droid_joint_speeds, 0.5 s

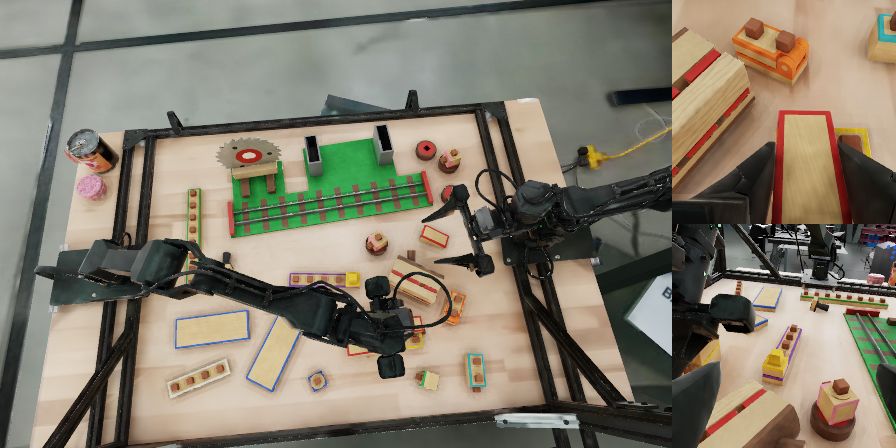R joints 5 11 0 1 -2 -4, -27 -218 146, -12 98 -18, 99 14 7, 80. L joints -20 142 114 -18 -18 -14, -176 -153 64, 4 -73 -68, -100 -4 -2, 31. Camera -261 -15 890, 36 -2 -93, -9 -100 -2

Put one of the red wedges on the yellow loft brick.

[0.00, 0.00, 0.00, 0.00, 0.00, 0.00, 0.00, 0.01, -0.03, -0.05, 0.02, 0.01, 0.00, 1.00]
